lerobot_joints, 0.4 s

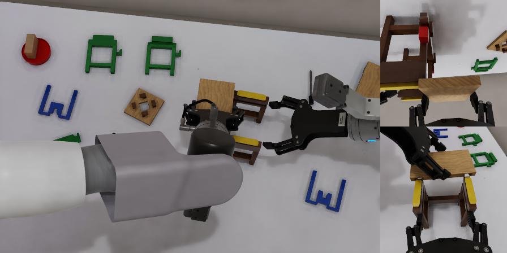R joints 79 36 -108 -54 67 -12 60, 530 -63 103, 2 86 -51, 100 -3 0, 72. L joints -99 24 112 -99 41 -5 -60, 533 47 131, 64 2 -77, -2 100 1, 66. Camera 188 36 993, 33 5 -94, 16 -99 0
{"right_j1.pos": 79.1, "right_j2.pos": 35.7, "right_j3.pos": -108.4, "right_j4.pos": -54.5, "right_j5.pos": 67.3, "right_j6.pos": -12.5, "right_j7.pos": 60.4, "right_grip.pos": 100, "left_j1.pos": -98.5, "left_j2.pos": 24.3, "left_j3.pos": 111.8, "left_j4.pos": -98.5, "left_j5.pos": 40.6, "left_j6.pos": -5.1, "left_j7.pos": -60.0, "left_grip.pos": 91}

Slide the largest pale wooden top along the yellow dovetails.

{"right_j1.pos": 79.0, "right_j2.pos": 35.4, "right_j3.pos": -108.3, "right_j4.pos": -54.5, "right_j5.pos": 67.4, "right_j6.pos": -12.6, "right_j7.pos": 60.9, "right_grip.pos": 100, "left_j1.pos": -98.3, "left_j2.pos": 19.9, "left_j3.pos": 111.2, "left_j4.pos": -96.8, "left_j5.pos": 39.1, "left_j6.pos": -4.2, "left_j7.pos": -60.0, "left_grip.pos": 34}
